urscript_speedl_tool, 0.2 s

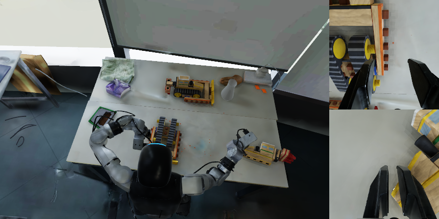R 461 1064 405, 67 66 34, 45 0 -89, 9. L -100 998 417, 11 99 8, -97 9 21, 40. Camera 1107, 0 86 51, 100 0 0

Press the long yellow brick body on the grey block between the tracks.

speedl(in_tool([-0.039, 0.075, -0.045, -0.20, 0.02, 0.17]), a=5) # right
rq_move(227) # right
speedl(in_tool([0.000, 0.000, 0.000, 0.00, 0.00, 0.00]), a=5) # left
rq_move(132) # left
